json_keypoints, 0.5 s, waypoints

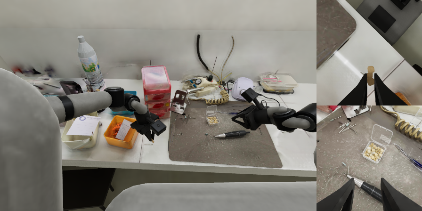R 483 -271 141, 56 43 -71, 61 -79 0, 35. L 420 91 88, -31 -25 -92, -66 75 2, 9. Base. Camera 65 60 647, 70 0 -72, -1 -100 -1
{"right": {"points": [416.7, -322.1, 226.2, 466.8, -248.9, 141.0, 500.1, -292.3, 140.8]}, "left": {"points": [456.8, 120.8, 198.5, 410.5, 102.3, 88.4, 429.8, 80.4, 87.8]}, "base": [0.0, 0.0, 0.000]}

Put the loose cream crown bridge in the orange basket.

{"right": {"points": [416.7, -322.0, 226.3, 466.4, -248.4, 140.9, 500.4, -292.7, 140.8]}, "left": {"points": [480.4, 241.5, 209.3, 458.2, 206.1, 96.2, 479.9, 199.9, 96.1]}}
